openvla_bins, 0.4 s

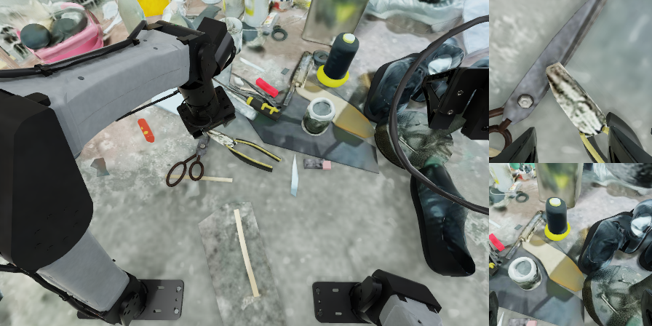R 285 -100 303, 3 -57 82, 100 1 -3, 98. L -72 -81 559, 6 30 95, 87 -48 10, 50. Camera 551, -1 -40 -92

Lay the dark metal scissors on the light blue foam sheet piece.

128 128 128 128 128 128 255 112 134 128 138 151 222 128
